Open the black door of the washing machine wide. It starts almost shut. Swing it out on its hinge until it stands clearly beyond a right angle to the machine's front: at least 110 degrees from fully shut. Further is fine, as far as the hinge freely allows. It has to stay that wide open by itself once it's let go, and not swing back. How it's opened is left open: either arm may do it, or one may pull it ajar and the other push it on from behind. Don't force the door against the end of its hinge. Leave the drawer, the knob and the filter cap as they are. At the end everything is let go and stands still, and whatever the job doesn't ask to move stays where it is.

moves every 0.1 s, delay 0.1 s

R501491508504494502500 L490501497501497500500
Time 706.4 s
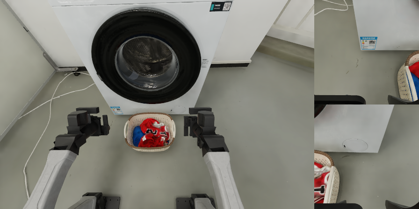C554 R544659323500570572600498502073 L419658325502568573600499499073

R503481517509488505500 L480501495502493500500
R503472525513483507500 L471503491503490500500
R502470529514479508500 L465507487503488500500
R496473531514476508500 L465513484502488500500
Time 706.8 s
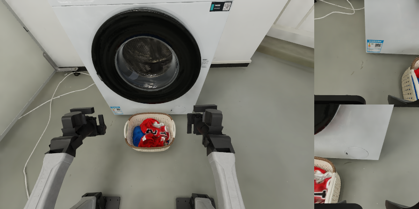C554 R547652327493563578600502508073 L413656324497565576600499505073

R493478532513474508500 L466515484501488500500
R492480531512473508500 L467515484502488501500
R493478530513473508500 L468514484502488501500
R493476530514474508500 L469514483502488501500
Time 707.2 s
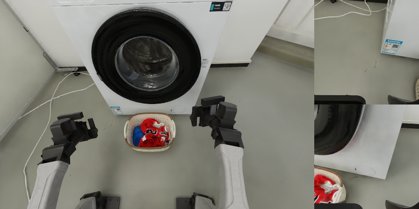C554 R548642337470548583595507530073 L401658318484561577598499521073

R493476528514474509500 L468513482502487501500
R492476528514474509500 L469515481502487501500
R492476528514474509500 L470515479502487501500
R491477527514475509500 L470516478502487501500
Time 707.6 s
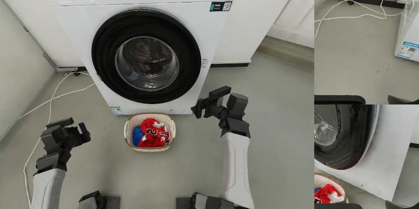C554 R547632346449532580586509551073 L391659313473557577594499534073

R491477527514475509500 L470516477502487501500
R490478526514475509500 L472516476502487501500
R490478526513476509500 L473517476502487501500
R483482523512477510500 L475517475502487502500
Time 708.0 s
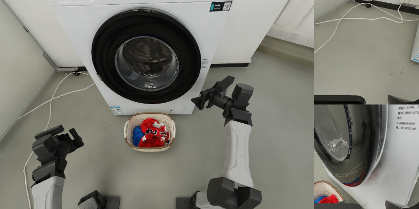C554 R545624354433517572573504568073 L383660306461554575588499547073

R477485520511478510500 L475518475502487502500
R470493513506484508500 L476519474501486502500
R464499509503489505500 L477519473501486501500
R461506506499492503500 L477519471501486502500
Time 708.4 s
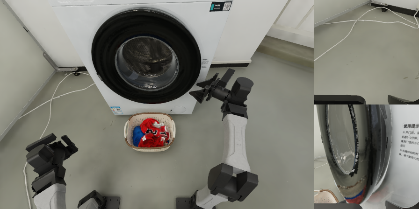C554 R539615360420502561561498580073 L374663297448549570580499560073

R464513506496495503500 L477519469502485502500
R478516505495498503500 L479520469502485502500
R480517502495497503500 L481520470501486502500
R481516495494495503500 L482520470501486502500
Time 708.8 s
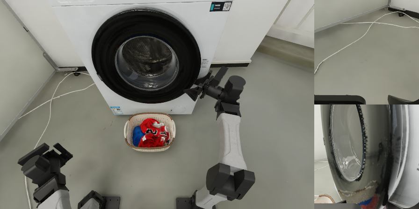C554 R534615362421501561561497579073 L368666288437545563570499571073

R482515488494494502500 L482521469501485502500
R483513476494494502500 L483522467501485502500
R484510466495494502500 L484522467501485502500
R484508455496494502500 L486522466501485502500
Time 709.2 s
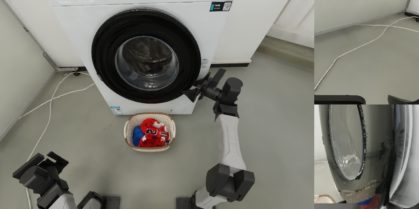C554 R533617361422501562562498578073 L363669279426540554558499581073

R483506449496493502500 L488522467501485502500
R481505446496492502500 L489523467501485503500
R480505446496492502500 L490523467501485502500
R478505445496491502500 L491524466500485502500
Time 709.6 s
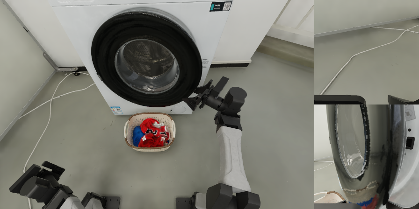C554 R532617349423501564564499577073 L359672268416534542544499590073

R477505443496491502500 L491523465500484502500
R474505443496491502500 L493524465500484503500
R473504442497490501500 L494525464500484503500
R471504443497490501500 L495524465500484502500
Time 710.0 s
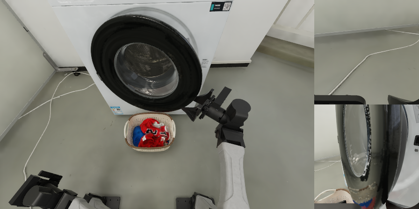C554 R530617335424501565565499576073 L356676258409529528529499596073

R470504445497490501500 L496523466500485502500
R468504446498490501500 L497519473500488501500
R467504448498490501500 L498520479500490500500
R472504461499490501500 L500517488499495499500
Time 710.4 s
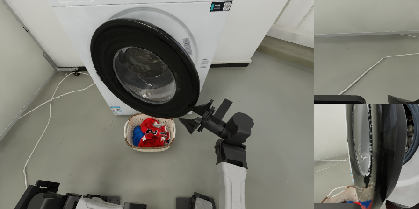C554 R524617319424502565565501576073 L355679247404523513513499599073

R482509468499491501500 L500515493499497498500
R491514474499491501500 L501514495499497498500
R494516476499491501500 L501514497499498497500
R501519482498492501500 L501515497499498497500
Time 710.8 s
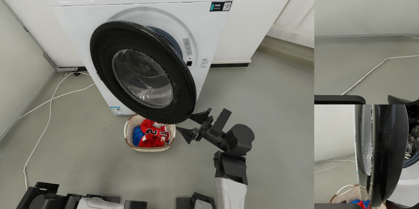C554 R521617311422501562562499578073 L355679246403522512512500599073

R506520489496495501500 L501516496499498496500
R509521495495497502500 L501515497499499496500
R507521496495497502500 L501509498
R506520496495497502500 L500505499
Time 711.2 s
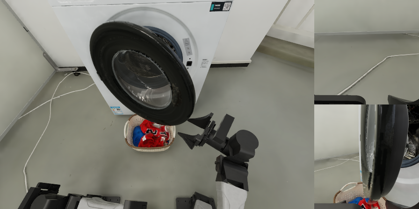C554 R523620308420501560560498580073 L355682246403524511511500599073

R506518496496497502500 L500503499
R506517496496497502500 L500502499
R506517496496498502500
R504515497496498502500
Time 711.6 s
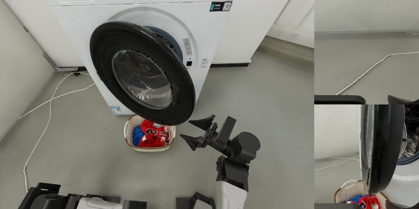C554 R525622307419501559559498581073 L355683246404525511511500599073

R502513497496498502500
R500512498496498502500
R500512499496498502500
R501513500496499502500
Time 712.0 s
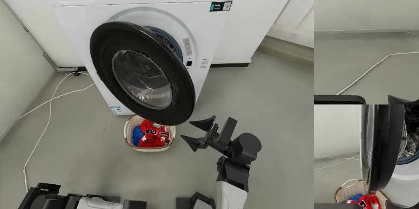C554 R525622306419501559559498581073 L355683246404525510511500599073

R501513500496499502500
R501511500496499502500
R500506500497499502500
R500502500
